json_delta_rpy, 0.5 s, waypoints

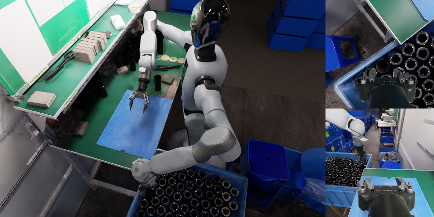R 371 164 191, 25 83 -50, 96 -29 0, 75. L 314 549 -26, 0 0 -100, -84 -54 0, 57. Camera 257 899 1093, -3 -64 -77, -100 5 0

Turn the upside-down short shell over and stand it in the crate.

{"right": {"position": {"x": -0.1, "y": 0.1, "z": 0.0}, "grip": 0.75}, "left": {"position": {"x": 3.4, "y": 1.4, "z": -9.1}, "rotation": {"roll": 0.1, "pitch": -0.2, "yaw": -0.4}, "grip": 0.57}}
